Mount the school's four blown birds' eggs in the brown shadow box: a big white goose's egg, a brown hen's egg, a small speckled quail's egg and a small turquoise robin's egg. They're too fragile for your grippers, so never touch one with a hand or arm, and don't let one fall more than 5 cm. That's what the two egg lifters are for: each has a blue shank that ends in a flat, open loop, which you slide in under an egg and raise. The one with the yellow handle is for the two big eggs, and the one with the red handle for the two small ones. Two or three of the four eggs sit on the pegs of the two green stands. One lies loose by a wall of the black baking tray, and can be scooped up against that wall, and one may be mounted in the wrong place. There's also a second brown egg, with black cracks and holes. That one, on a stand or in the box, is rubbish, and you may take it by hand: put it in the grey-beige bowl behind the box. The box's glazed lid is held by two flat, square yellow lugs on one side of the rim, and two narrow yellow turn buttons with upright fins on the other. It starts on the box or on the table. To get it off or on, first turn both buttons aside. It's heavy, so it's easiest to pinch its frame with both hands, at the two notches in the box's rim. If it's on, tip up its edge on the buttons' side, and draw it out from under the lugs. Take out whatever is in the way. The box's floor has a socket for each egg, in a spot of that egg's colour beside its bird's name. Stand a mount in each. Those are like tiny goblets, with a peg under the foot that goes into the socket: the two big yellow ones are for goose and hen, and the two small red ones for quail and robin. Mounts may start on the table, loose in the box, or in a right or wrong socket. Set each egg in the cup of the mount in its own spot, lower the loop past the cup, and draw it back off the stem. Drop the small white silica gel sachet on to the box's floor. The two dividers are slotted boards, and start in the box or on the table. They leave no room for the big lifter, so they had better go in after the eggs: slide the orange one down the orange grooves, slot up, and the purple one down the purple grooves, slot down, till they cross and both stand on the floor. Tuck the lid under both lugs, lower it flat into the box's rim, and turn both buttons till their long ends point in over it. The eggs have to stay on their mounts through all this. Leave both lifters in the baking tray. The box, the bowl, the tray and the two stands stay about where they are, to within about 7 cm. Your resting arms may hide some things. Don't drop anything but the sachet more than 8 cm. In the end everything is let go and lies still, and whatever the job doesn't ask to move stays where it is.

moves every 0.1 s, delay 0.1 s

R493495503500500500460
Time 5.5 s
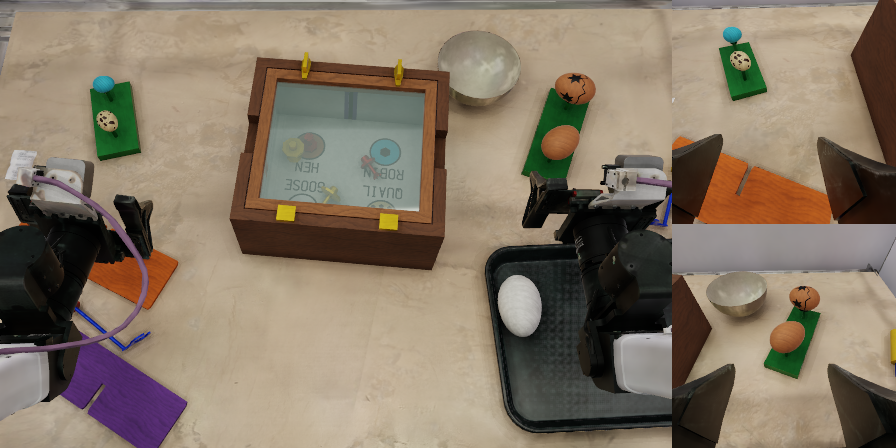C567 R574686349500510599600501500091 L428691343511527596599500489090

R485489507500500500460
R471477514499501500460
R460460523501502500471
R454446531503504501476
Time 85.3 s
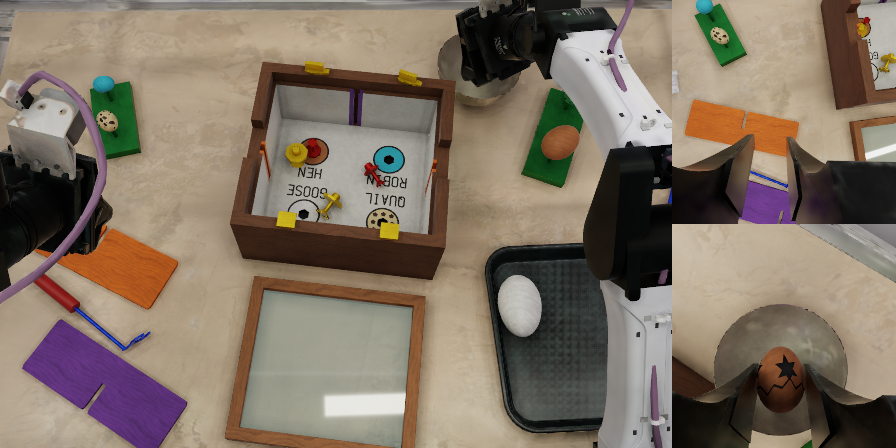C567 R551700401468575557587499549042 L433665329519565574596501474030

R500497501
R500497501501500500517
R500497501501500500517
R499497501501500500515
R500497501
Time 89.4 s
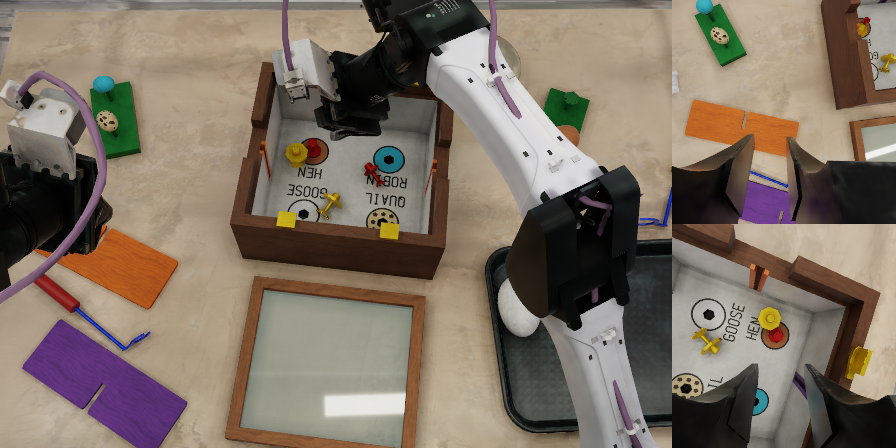C567 R496686367433574503480478595044 L433665329519565574596501474030

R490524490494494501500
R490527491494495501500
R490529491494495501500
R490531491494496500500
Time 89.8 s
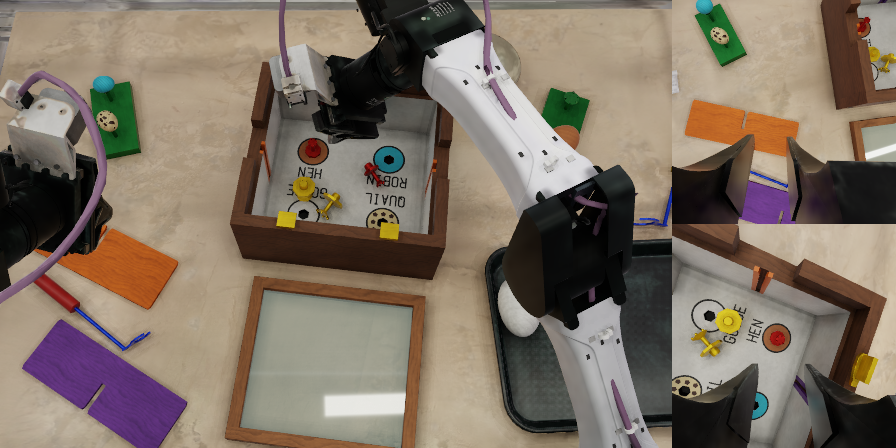C567 R495687367433574502478477595044 L433665329519565574596501474030

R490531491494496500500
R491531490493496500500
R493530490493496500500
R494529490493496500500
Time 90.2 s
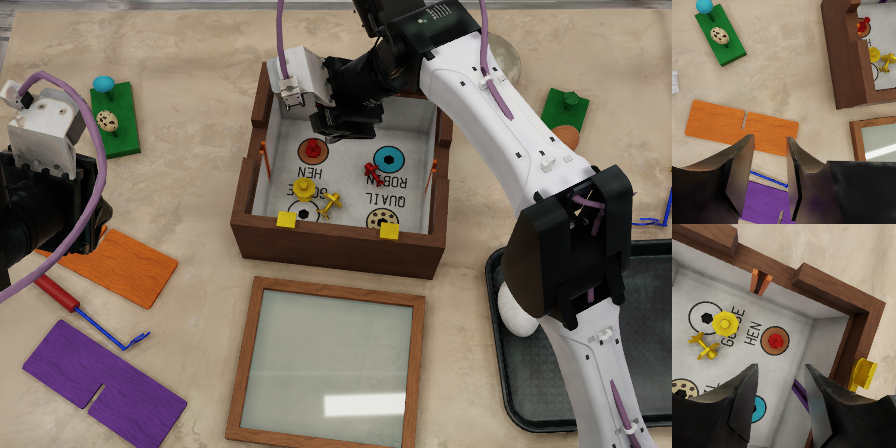C567 R494687367433574503478476595044 L433665329519565574596501474030

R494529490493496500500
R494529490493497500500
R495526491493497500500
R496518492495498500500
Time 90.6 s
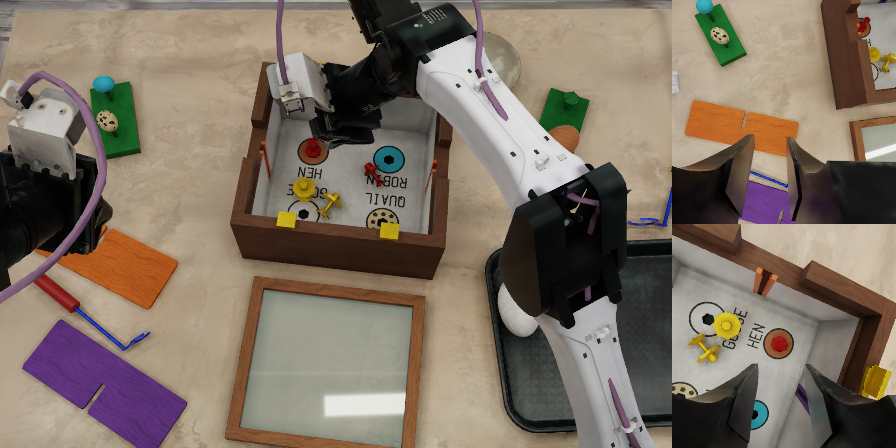C567 R494692366433574499476479595044 L433665329519565574596501474030

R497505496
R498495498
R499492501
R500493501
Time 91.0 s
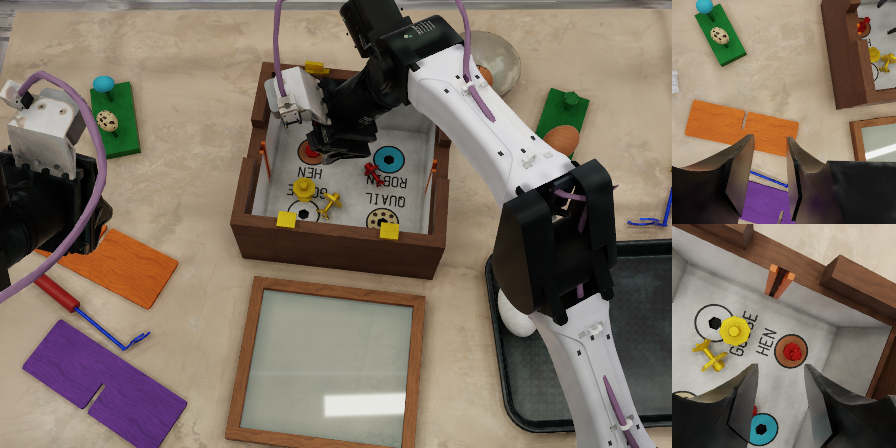C567 R493696364433574495475483595044 L433665329519565574596501474030

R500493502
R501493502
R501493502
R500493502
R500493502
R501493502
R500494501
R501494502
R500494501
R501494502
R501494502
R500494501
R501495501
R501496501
